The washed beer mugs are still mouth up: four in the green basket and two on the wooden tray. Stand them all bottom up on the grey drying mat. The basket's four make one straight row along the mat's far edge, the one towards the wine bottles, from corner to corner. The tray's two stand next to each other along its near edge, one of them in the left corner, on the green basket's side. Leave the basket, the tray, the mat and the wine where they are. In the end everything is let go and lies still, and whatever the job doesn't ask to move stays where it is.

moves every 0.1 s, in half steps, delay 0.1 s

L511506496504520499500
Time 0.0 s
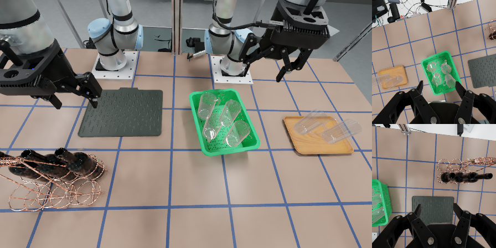C560 R430595315497600494401496490088 L554580334502599490402504522087

L522512493507540497500
L544544485513574497500
L560574479517602498500
L562616479517604498500
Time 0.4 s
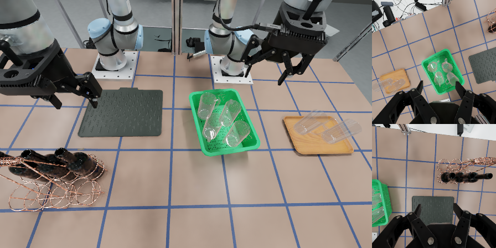C560 R430595315497600494401496490088 L556582333502600493407504536087

L560650481516600500500
L544674487512572501500
L528688492508546502500
L515694497504526501500
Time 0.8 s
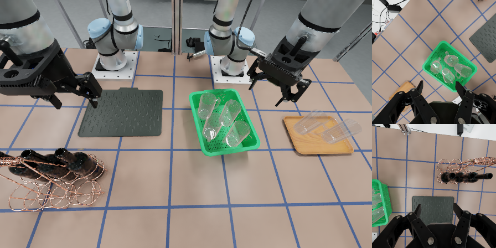C560 R430595315497600494401496490088 L563598331500600499429501570087

L508698500502512500500
L504692501500506500500
L502688502
L502662502
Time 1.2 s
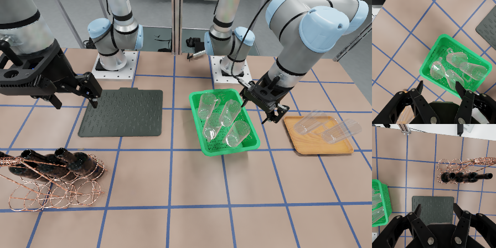C560 R430595315497600494401496490088 L564621330500600500434500575087

L500638502
L500598502
L500568502
L500540502
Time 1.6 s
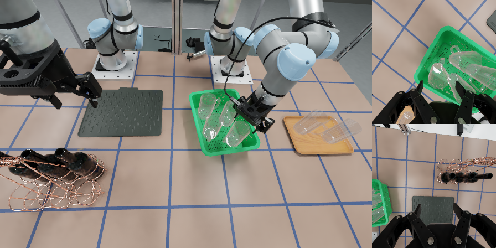C560 R430595315497600494401496490088 L564638330500600500435500576087

L500522502
L500512500
L500506500
hold
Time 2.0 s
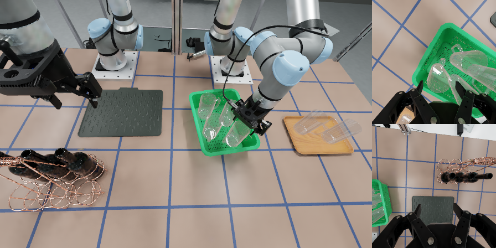C560 R430595315497600494401496490088 L564642330500600500435500576087

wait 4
L503498505
L505498507
L504514509
L504530509
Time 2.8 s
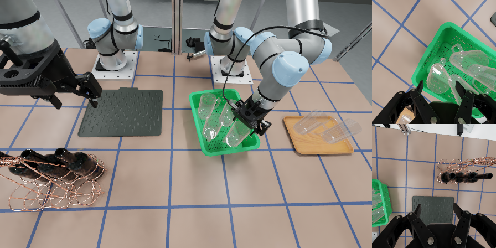C560 R430595315497600494401496490088 L564643331500600500435500576087

L503554505
L502576502
L502574502
L502566500
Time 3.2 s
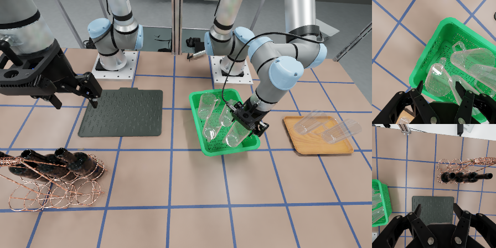C560 R430595315497600494401496490088 L565648331500600500435500576087

L502546500
L502528500
L500512500500500500460
L500500500500500500460
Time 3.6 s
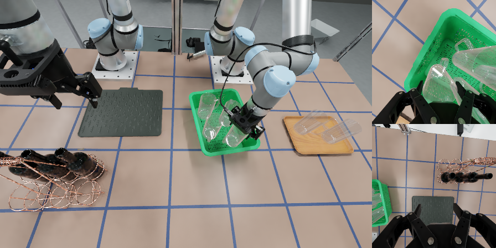C560 R430595315497600494401496490088 L565654331500600500435500576087

R504500501498498498500 L500484500500500500460
R505500503 L500470500
R524498510492492488500 L500422500500500500460
R539496517488486479500 L500378498500500500460
